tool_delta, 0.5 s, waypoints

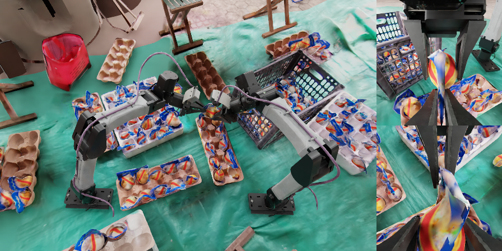R 130 713 439, -66 74 13, 21 1 98, 44. L 79 702 453, 95 26 -19, -19 -2 -98, 7. Camera 966, 2 88 47, 100 -2 0

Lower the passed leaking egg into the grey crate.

R500499499500500500495 L500500500500500500530
